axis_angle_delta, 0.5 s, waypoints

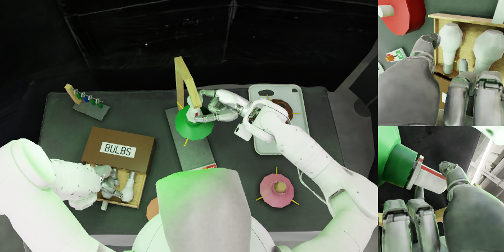R 459 1 326, -27 94 -21, -95 -23 20, 45, tips -53 -67 200, -49 -123 200, -26 -78 97, -6 -80 91, 13 -86 81. L 284 279 80, -38 -31 -87, 78 39 -48, 51, tips -51 67 197, -50 129 198, -25 79 97, -4 81 92, 15 86 82. Camera 48 38 1169, 40 -2 -92, -3 -100 0

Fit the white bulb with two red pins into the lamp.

right position: 0.0 0.0 0.0; rotation: -0.56 0.41 -0.72 0.1; gripper: 4.8; thumb: 0.0 -0.1 0.0; index: 0.0 0.0 0.0; middle: 0.0 0.0 0.0; little: 0.0 0.0 0.0
left position: 0.2 -1.6 -0.7; rotation: 0.72 0.28 0.64 27.8; gripper: 5.3; thumb: 0.0 0.1 0.0; index: 0.0 0.0 0.0; middle: 0.0 0.0 0.0; little: 0.0 0.0 0.0
